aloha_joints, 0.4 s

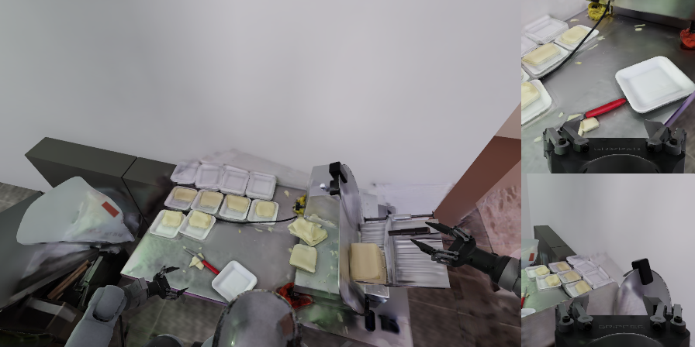R joints -156 22 151 98 66 -32 -74, 353 -430 565, 68 63 -37, 71 -69 13, 72. L joints 129 -44 -77 -123 -23 12 50, 320 314 141, 56 -53 -63, -78 -60 -19, 85. Camera -71 0 1248, 66 4 -75, 8 -100 2
[2.257, -0.768, -1.341, -2.155, -0.403, 0.213, 0.868, 0.84, -2.724, 0.388, 2.638, 1.714, 1.159, -0.567, -1.288, 0.71]

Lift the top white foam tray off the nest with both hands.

[2.203, -0.515, -1.291, -2.056, -0.315, 0.004, 0.976, 0.71, -2.672, 0.221, 2.598, 1.861, 1.090, -0.593, -1.213, 0.49]
